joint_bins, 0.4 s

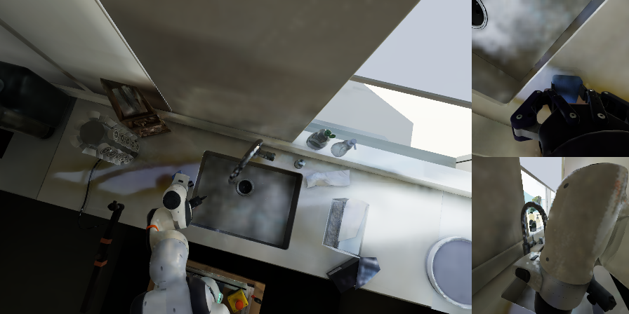R joints 23 14 6 -141 2 170 -18, 469 267 46, 18 16 -97, -68 73 -1, 51. Camera 449 -28 1356, 19 5 -98, 27 -96 0

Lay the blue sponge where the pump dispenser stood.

127 128 129 128 127 128 128 32
